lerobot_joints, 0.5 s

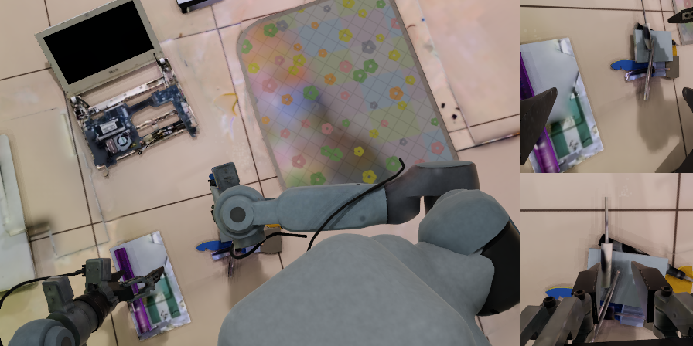R joints -52 69 -28 98 96 -13 79, 307 -42 98, 20 -2 -98, -30 -95 -4, 27. L joints -4 -20 93 -103 -88 11 11, 295 180 180, 15 -60 -78, -48 -74 48, 99. Camera 102 27 1467, 17 -12 -98, -58 -81 0
{"right_j1.pos": -52.4, "right_j2.pos": 69.1, "right_j3.pos": -28.2, "right_j4.pos": 98.0, "right_j5.pos": 96.2, "right_j6.pos": -13.1, "right_j7.pos": 78.8, "right_grip.pos": 27, "left_j1.pos": -3.6, "left_j2.pos": -19.8, "left_j3.pos": 93.2, "left_j4.pos": -103.5, "left_j5.pos": -87.8, "left_j6.pos": 11.2, "left_j7.pos": 11.3, "left_grip.pos": 98}

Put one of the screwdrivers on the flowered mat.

{"right_j1.pos": -51.6, "right_j2.pos": 74.4, "right_j3.pos": -29.2, "right_j4.pos": 89.7, "right_j5.pos": 94.4, "right_j6.pos": -10.3, "right_j7.pos": 78.4, "right_grip.pos": 26, "left_j1.pos": -0.8, "left_j2.pos": -17.1, "left_j3.pos": 90.1, "left_j4.pos": -103.6, "left_j5.pos": -83.8, "left_j6.pos": 8.2, "left_j7.pos": 18.9, "left_grip.pos": 100}
